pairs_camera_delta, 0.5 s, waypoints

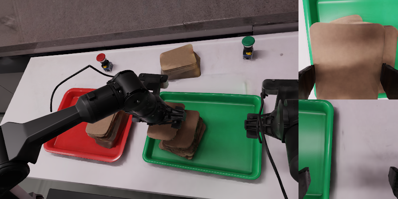R 302 61 564, 36 14 92, 93 1 -36, 99. L 39 55 683, 37 33 87, 90 10 -42, 84. Camera 716, -31 -48 -82

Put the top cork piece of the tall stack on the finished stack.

R: position x=+0 y=+0 z=+0 rotation rx=+0.0 ry=+0.0 rz=-0.1 grip=+1 | L: position x=+41 y=+17 z=+8 rotation rx=+0.1 ry=-0.7 rz=-0.4 grip=-7
